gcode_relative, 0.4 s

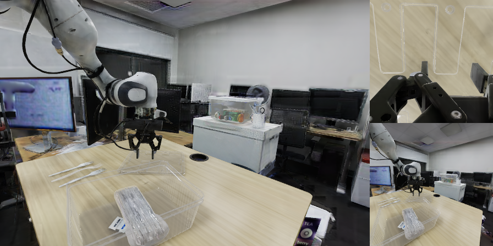R 625 -45 35, -1 1 -100, -62 79 1, 60. Camera 141 -597 353, 79 57 -22, 59 -80 5

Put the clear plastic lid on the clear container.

G91 G1 X-1.7 Y0.6 Z-9.9 A-0.1 B0.1 C0.7 S59.9
